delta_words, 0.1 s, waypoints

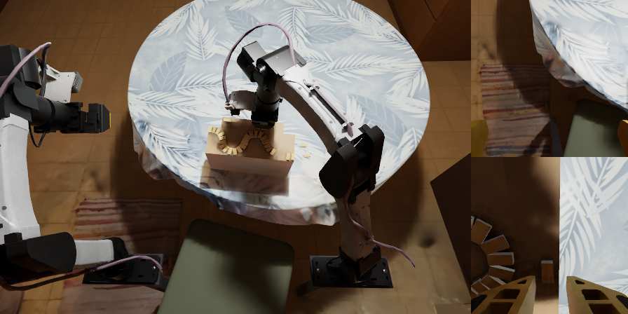R 59 655 485, -5 98 19, 13 -18 98, 22. L -370 536 397, 3 88 47, 100 -3 -1, 93. Camera 841, -2 87 49, 100 2 0

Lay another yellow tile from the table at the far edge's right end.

R right 38 up 49 near 9 tipaway 7 cw 3 tipleft 6 open 1 L right 1 tipaway 0 open 1
